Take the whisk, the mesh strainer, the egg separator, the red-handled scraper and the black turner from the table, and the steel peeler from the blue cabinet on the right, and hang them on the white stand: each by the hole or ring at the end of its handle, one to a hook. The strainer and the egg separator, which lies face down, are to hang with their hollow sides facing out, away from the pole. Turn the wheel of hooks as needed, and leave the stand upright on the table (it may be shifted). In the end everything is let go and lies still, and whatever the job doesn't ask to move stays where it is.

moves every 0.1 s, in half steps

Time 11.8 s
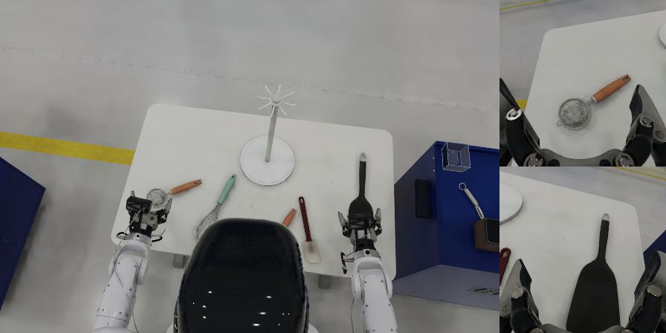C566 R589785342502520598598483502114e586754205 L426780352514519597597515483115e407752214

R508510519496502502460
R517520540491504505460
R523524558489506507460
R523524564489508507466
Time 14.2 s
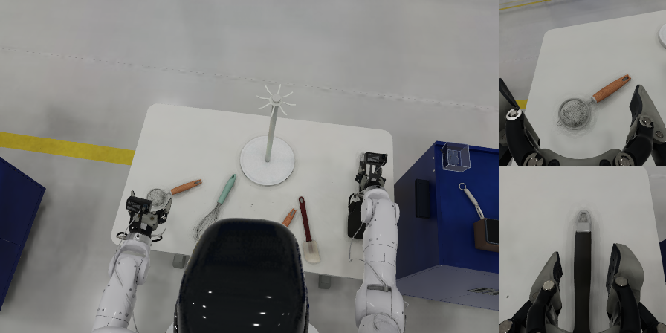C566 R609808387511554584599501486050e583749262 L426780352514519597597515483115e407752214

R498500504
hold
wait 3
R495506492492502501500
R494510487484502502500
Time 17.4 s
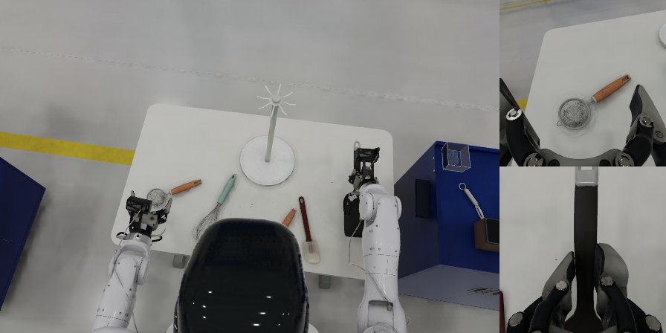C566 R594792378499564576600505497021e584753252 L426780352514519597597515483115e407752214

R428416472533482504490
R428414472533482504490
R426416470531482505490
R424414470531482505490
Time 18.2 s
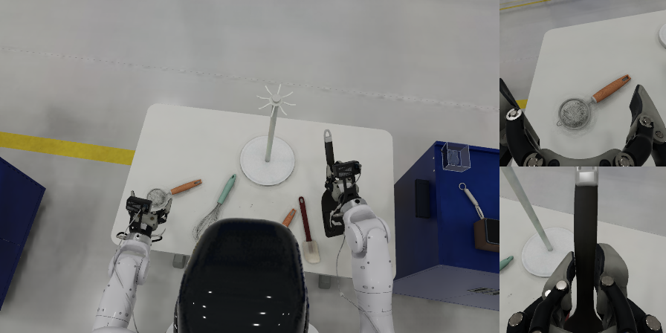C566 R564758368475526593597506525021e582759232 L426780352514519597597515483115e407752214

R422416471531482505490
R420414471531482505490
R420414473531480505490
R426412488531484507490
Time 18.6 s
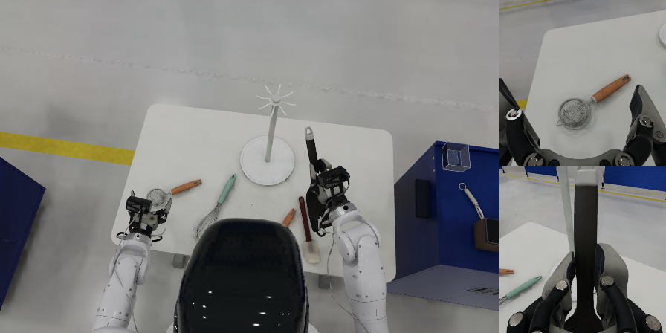C566 R547739362460501592592502540021e580760230 L426780352514519597597515483115e407752214

R434408503533488508490
R450418522527492509490
R470438536521498508490
R489466525513500505490
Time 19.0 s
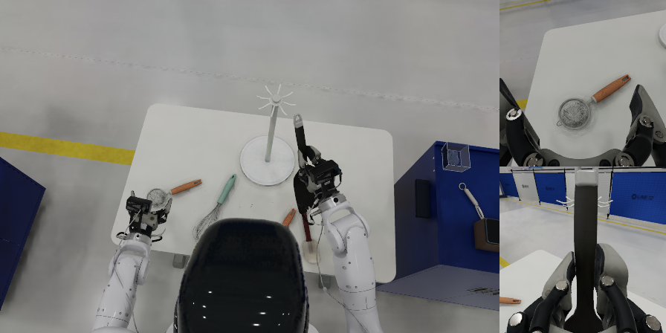C566 R538725366457484589590499544021e576760236 L426780352514519597597515483115e407752214

R497488510
hold
hold
hold
hold
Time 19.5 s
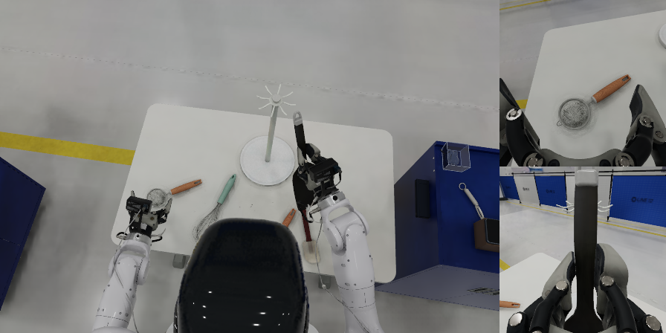C566 R537724367457482588590499544021e576760237 L426780352514519597597515483115e407752214

hold
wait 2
R495514511504500502490
R489530523509500505490
R483544530509500505490
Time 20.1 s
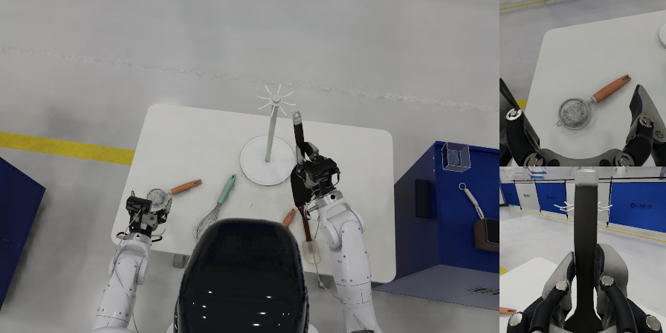C566 R537727370457477588590499544021e574760239 L426780352514519597597515483115e407752214

R483544530511500505490
R483544532511500507490
R481546532511500507490
R481544532511500505490
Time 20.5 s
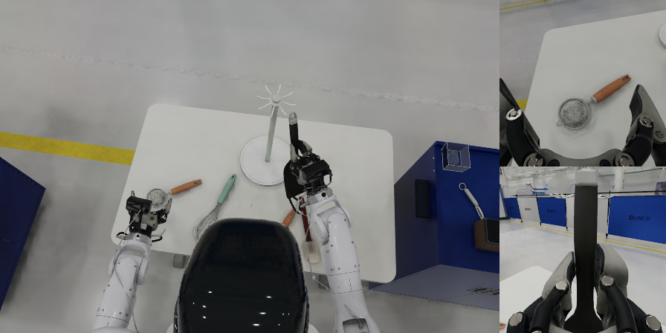C566 R534734375459468585590500543021e571760243 L426780352514519597597515483115e407752214

R481544532511498505490
R485532526506498503490
R486520522502500502490
R488508515
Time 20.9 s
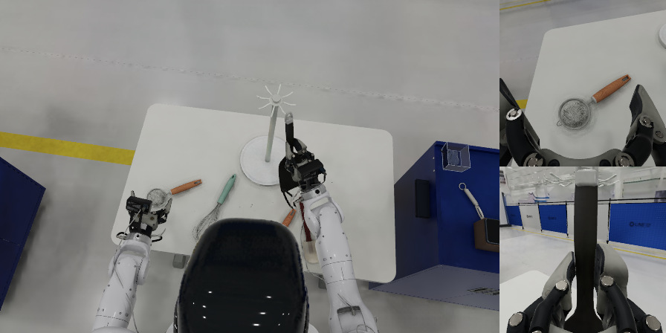C566 R531741381460462583590500544021e568758250 L426780352514519597597515483115e407752214

R489506513502500500490
R491506513504500500490
R490506515
R488506515502500502490
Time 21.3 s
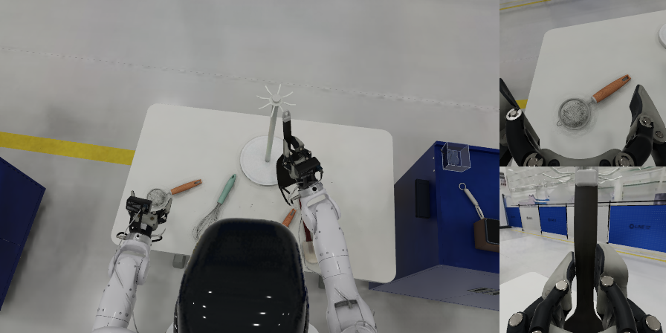C566 R530742384460460582590499544021e566757254 L426780352514519597597515483115e407752214

R489504513
R489506513504500502490
R489504513506500501490
R490506515506500503490
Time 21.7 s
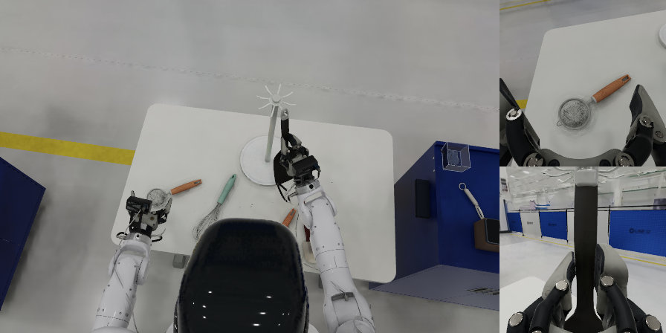C566 R529743386461456581590500544021e564755258 L426780352514519597597515483115e407752214

R490506515508500503490
R491506511506500503490
R491506511506500503490
R491506513508500503490
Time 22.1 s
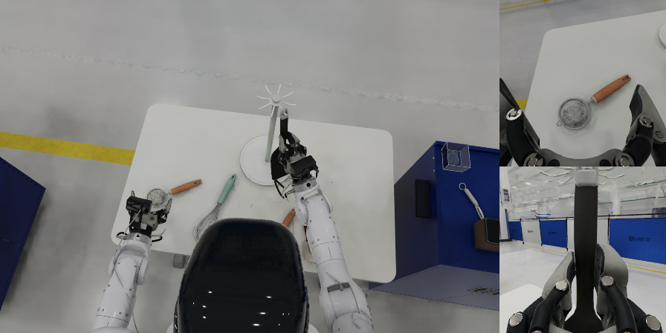C566 R528744388462451579590500544021e562753263 L426780352514519597597515483115e407752214

R489506513506500501490
R493502507
R496500502
hold
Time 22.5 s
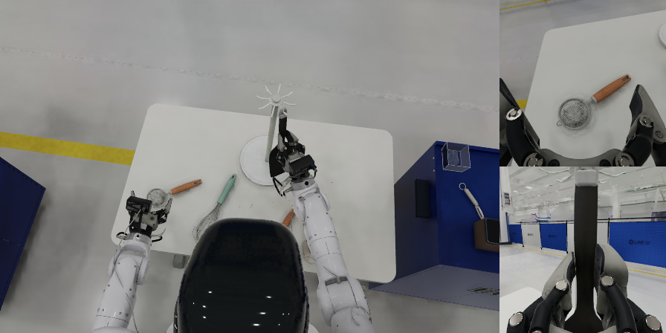C566 R527744390462449577590500544021e561750268 L426780352514519597597515483115e407752214

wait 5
R496502502504500502519
R495504507508500503519
R495504507504498502515
R498504504
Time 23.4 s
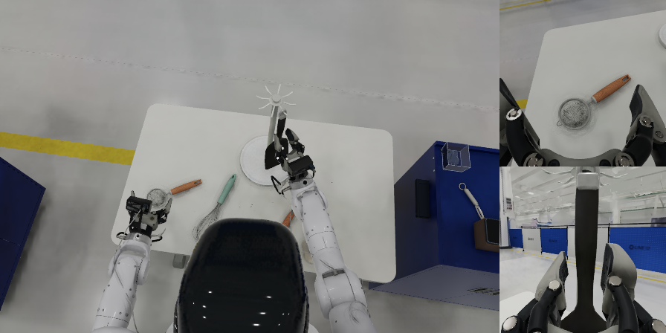C566 R526745390463445575590499544037e559747271 L426780352514519597597515483115e407752214

hold
R502504500
R502504500
R502504500
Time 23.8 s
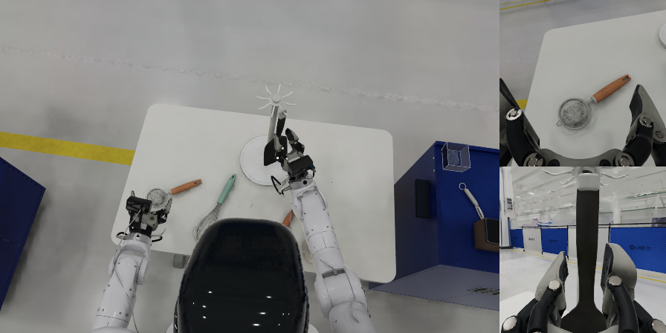C566 R526744390463445575590499544037e559747271 L426780352514519597597515483115e407752214

R502504500
hold
R510504483 L528506495496502500460
R520504464 L553514490492506501460
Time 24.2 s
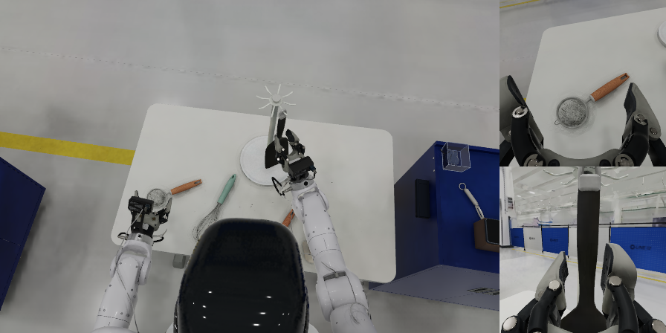C566 R527745388462446575590499545037e561749268 L430781352515521597597515481093e408753214

R527504453 L573516486490508499460
R529504452498502500500 L571516486490506501464
R527502453496502500500 L573514488492508501476
R519502468 L547508493496506498489
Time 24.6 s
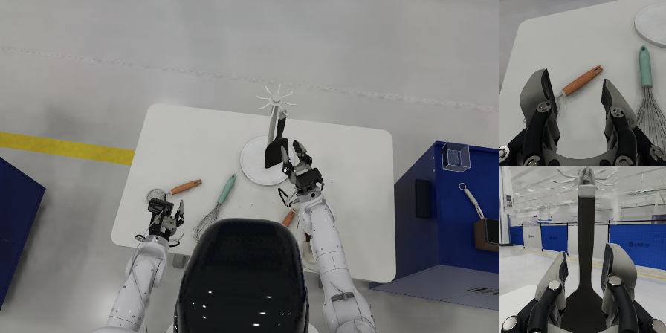C566 R531745380462447576590499544037e566756256 L443785349520527594596514475049e411754214

R520502468496502498500 L547510493494504501500
R528500461492504497500 L559514489490506501500
R537504452490504497500 L577514485490508499500
R524504465494502499500 L549508492494504501500
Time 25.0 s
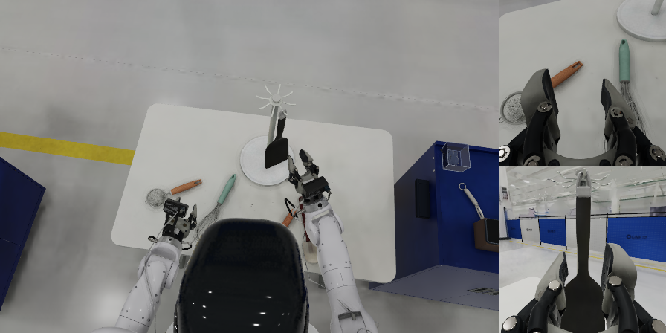C566 R536746372462452580590500543037e570760245 L454788347523533591595513471048e413755215

R524502465494502499500 L551510492494504501500
R530502460488504497500 L559514489492506501500
R539506451485504496500 L575516486492508499500
R526502467492502497500 L549508492494504499500
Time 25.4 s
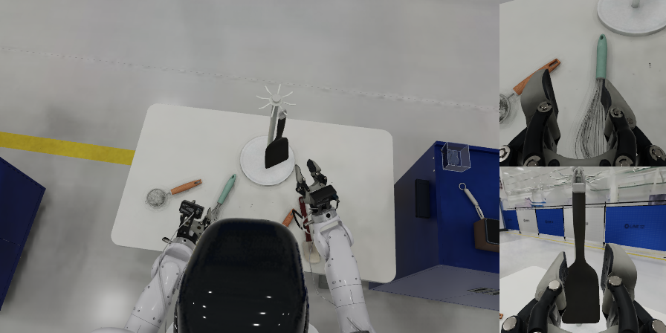C566 R542747365463460584591501541037e574761234 L466791345526538588594512467048e417757217

R526502467492504497500 L549510492494506501500
R530502460487504495500 L559514489492506501500
R537506454485504494500 L573518486490508499500
R526502467490504497500 L549510490494504501500
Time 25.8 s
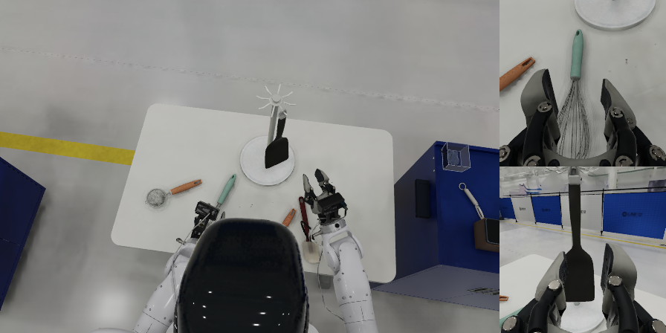C566 R547748357463469588592501539037e578760224 L477793342530544585592511462048e421759219

R529504473490504497500 L547510493494504501500
R535508470485504496500 L561516489490506501500
R544508465483504492500 L575518486490508501500
R529504475489504495500 L549510492494504501500
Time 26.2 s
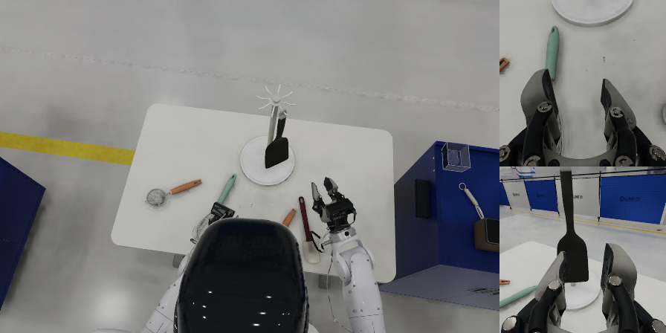C566 R553750352464479591593501537037e582758216 L489796340533549581590509458048e426760221

R530504483489504495500 L549510492494504499500
R534510482483504496500 L559514489492506501500
R544508479483506494500 L575518486490508501500
R528506485489504495500 L549510490492506501500
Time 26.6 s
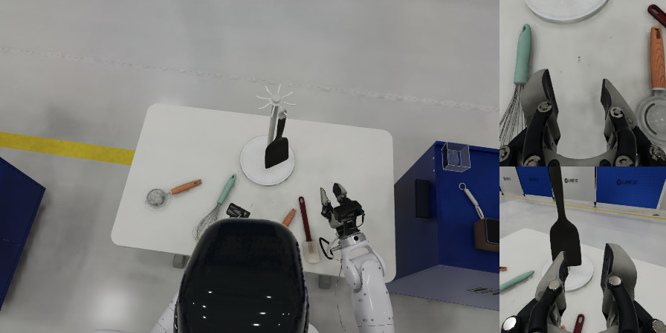C566 R560752348466490594594502534037e585756210 L500799338535554577588507454048e432761224

R529506489489504495500 L549510490492504501500
R537510490485504496500 L559516489492506501500
R545510489485504494500 L577516485490508499500
R529506491489504495500 L547512493494506501500
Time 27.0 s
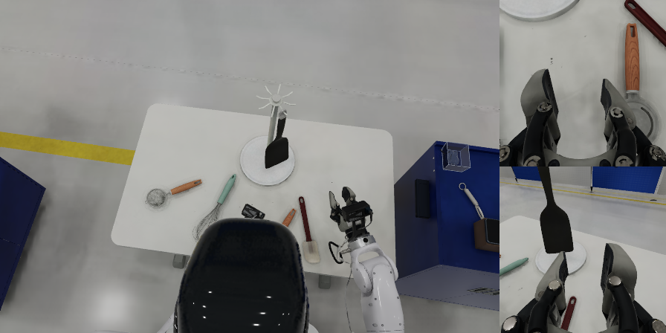C566 R566755346468500595595502532037e588754207 L511802336538558572587505450048e438762227

R525506493489504495500 L549510492494504501500
R529508493488502497500 L553514490492504501500
R534506494490504497500 L561510487492506499500
R526504495491502495500 L544510493494506501500
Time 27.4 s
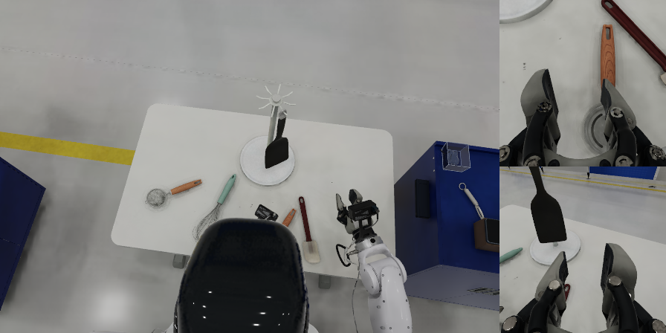C566 R572757345470509595595502530037e591752206 L521805334540562567585502447048e444762230

R516502498496502496500 L528506495
R514500498496502498500 L524506495498502500500
R512502497494502499500 L524506495496502500500
R514500498 L522504496
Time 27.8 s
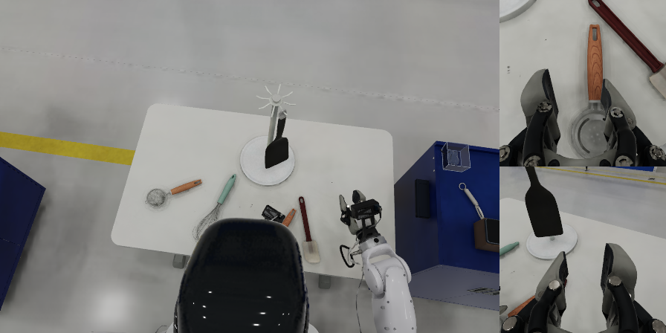C566 R574757345471513595596501529037e592751206 L526806333541564565584501446048e447762232

R512500499498502498500 L518502498498502500500
R512502499496502498500 L516504496
R512502497 L516502498498502500500
R510500499498502498500 L518504496
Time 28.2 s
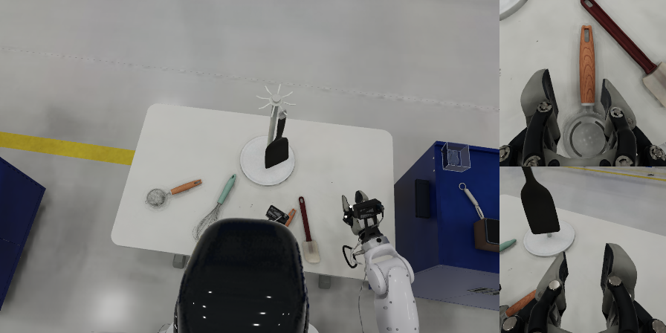C566 R576758344472516595596501528037e593751206 L529807332542565564583501445048e449761233

R508500499 L516502498
R506498499 L508502499
R504498500 Le495500511
Le493500509
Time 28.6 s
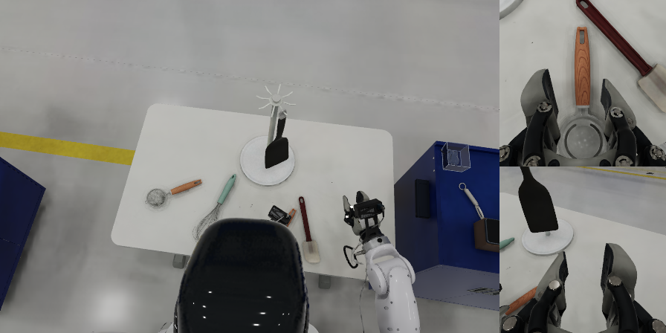C566 R577759344472516595596500528037e593751205 L530807332542565564583501445048e449761234

hold
hold
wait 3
L500506498491500505500
L500512496485500510500
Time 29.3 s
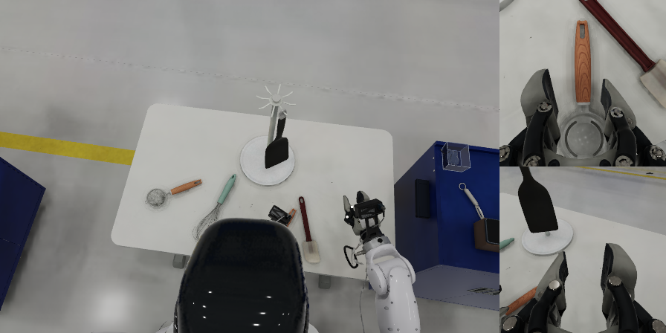C566 R577758344472516595596501528037e593751205 L530809331540569561583501445048e450761235

L502512500479500512500
L500518498474498517500
L500520500474498519494
L500524502474498517494e523488558
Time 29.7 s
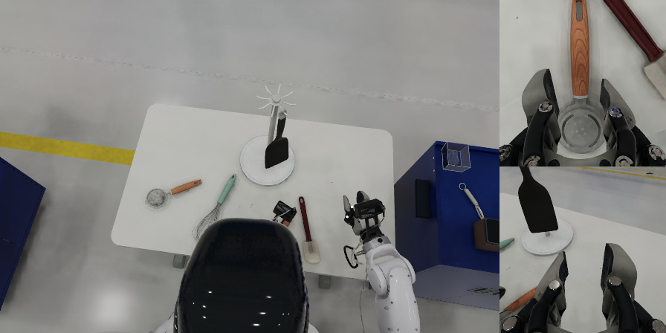C566 R577758344472516595596501528037e593751205 L530813330532582548583501445046e455760241

L498516504485498510500e505492546
L501510508
L500518502498500502500
L500520502
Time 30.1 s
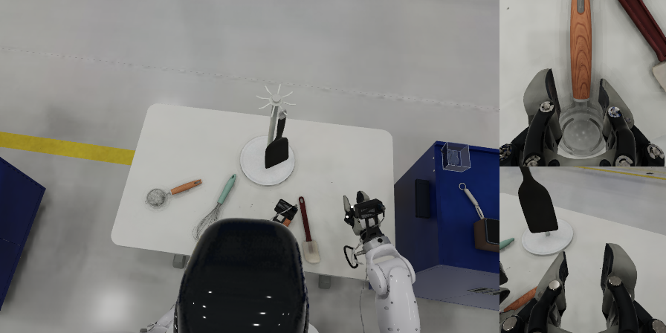C566 R577758344472516595596501528037e593751205 L530817330527586542584501445043e456759248

L503514506498500502500e495496523
L503512506e493496525
L499512506500500502500
L500514504
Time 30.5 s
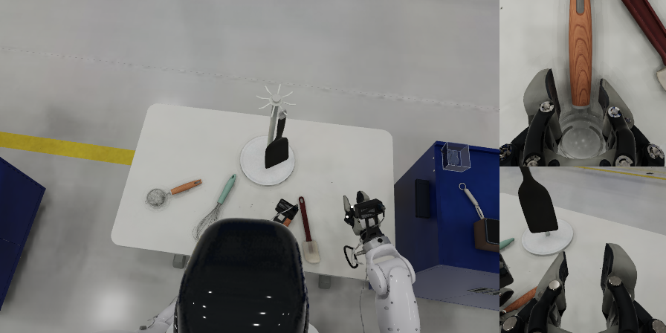C566 R577758344472516595596501528037e593751205 L531820331526587542584501445043e456758250

L500508502498500500460
L500502502498500500460
L500498502500500500471
L500498500500500500480e491500509
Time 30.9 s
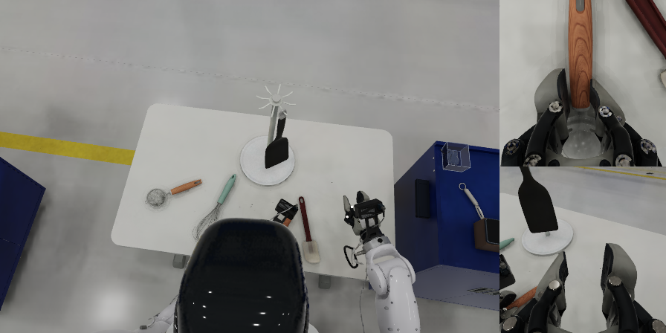C566 R577758344472516595596501528037e593751205 L531821331526587541584501445021e456758251

L500498500500500500480e491500509
L498498502502500500480
hold
hold
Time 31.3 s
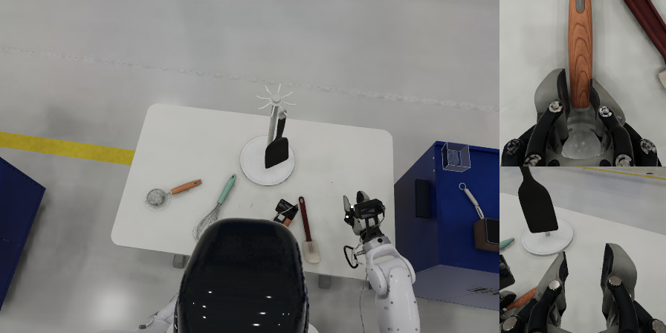C566 R577758344472516595596501528037e593751205 L531821331526587541584500445021e455758252

hold
hold
hold
hold
L500472502
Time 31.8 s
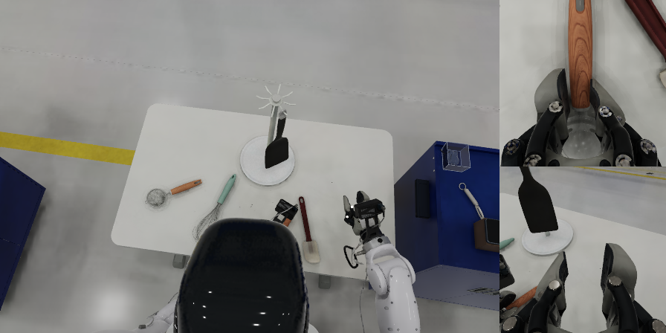C566 R577758344472516595596501528037e593751205 L530820331526587541584500446021e454758252

L500446502
L501428506499502492490
L499426506496502484490
L493432509496502482490
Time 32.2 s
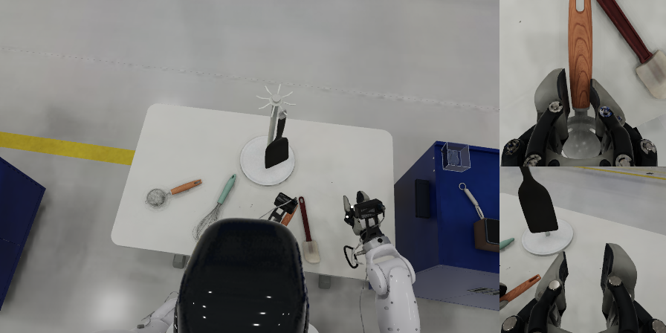C566 R577758344472516595596501528037e593751205 L531808332531586539583495445021e452758252

L493440511495504474490e468504504
L491444513492506467490e464506502
R488494501495496509516 L484446520494506464490
R476490503492490515516 L486444520494504464490
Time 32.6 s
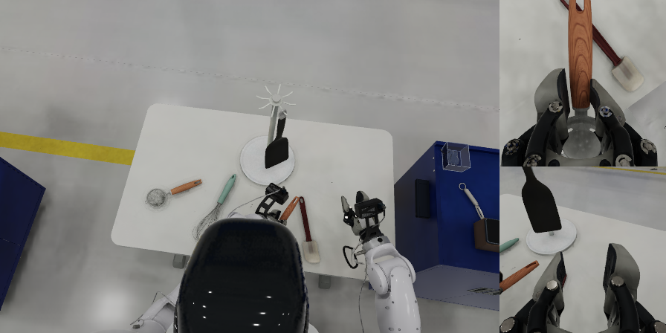C566 R575758344470518594595506530047e594751206 L530794334554577532576471441021e446759252

R464480506492486521510 L484448516492504465490
R457478509489484527500 L486448516492506463490
R451478510487484530500 L484448518490506463490
R451480510489484527500 L484450518490504465490
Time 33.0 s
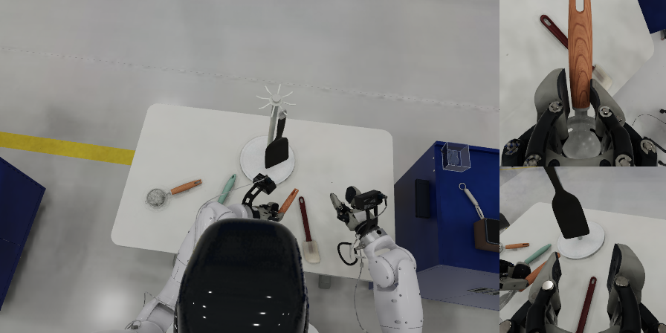C566 R566754345456517588588527539052e594752211 L528782337575561524561448441021e443760252

R451480510489482529500 L484450518492504465490
R451480510487482530500 L486450518492506465490
R453480511487482530500 L486450518492506465490
R451480510487482530500 L486448518492504465490
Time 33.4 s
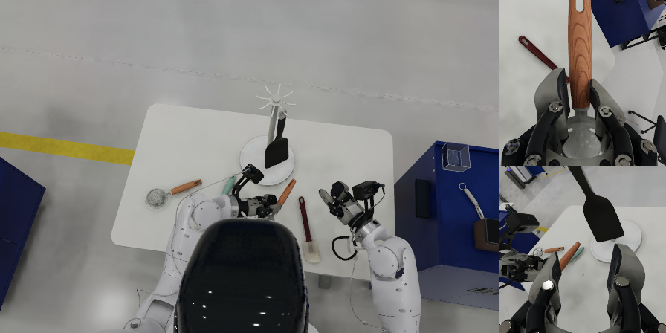C566 R556750347441514580574549546052e594753218 L525771339590540517542431442021e442759254

R451480510487482530500 L486450516490506463490e488494519
R451480510487484530500 L488448515490506463490e487492526
R451480512487484530500 L484452520490506465490
R449480510487482532500 L488450517492506465490
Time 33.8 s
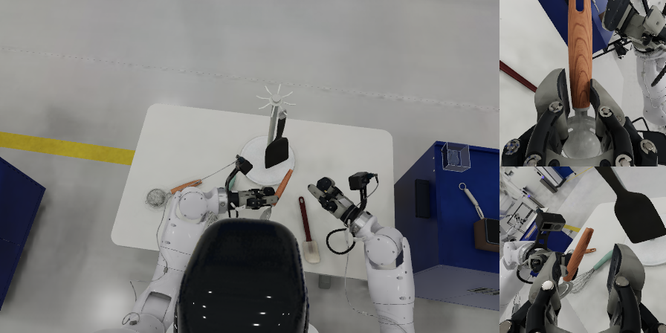C566 R546745348429506571555568549052e593755225 L523759342598515511518418445021e441758259

R449480510487482532500 L488450517492506465490
R453482509489484527500 L489452513492506467490e493490525
R469488508494490517500 L493470511494502479490e484492518
R475490507494492515500 L495480509496502484490
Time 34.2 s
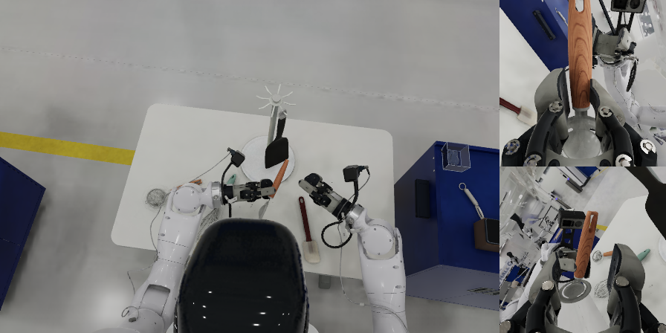C566 R538742349423498563538579548052e590756231 L521751345600495507499414449021e440756263

R474492505492490517500 L496476504496504482490
R472492503494490515500 L495476507496504482490
R478494504495494511500 L495480507496504486490e488492515
R484496504497496508500 L496488504497502490490e481494512
